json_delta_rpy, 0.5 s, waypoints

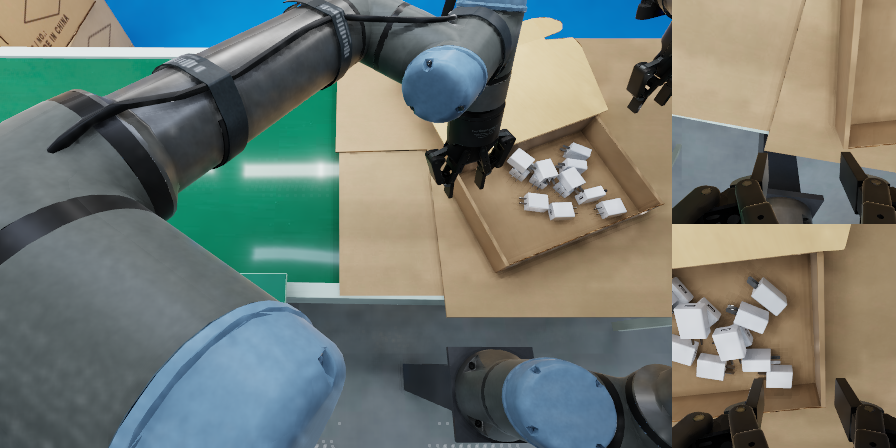R 520 -583 236, -26 -12 -96, 27 -96 4, 50. L 341 -209 240, -34 -15 -93, 28 -96 5, 51. Camera 55 12 833, 34 0 -94, 0 -100 0

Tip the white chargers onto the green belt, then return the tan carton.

{"right": {"position": {"x": 21.3, "y": -37.9, "z": -81.2}, "rotation": {"roll": -2.2, "pitch": 16.0, "yaw": 4.5}, "grip": 0.55}, "left": {"position": {"x": -5.0, "y": -83.3, "z": -83.9}, "rotation": {"roll": -2.8, "pitch": 18.0, "yaw": 3.9}, "grip": 0.55}}
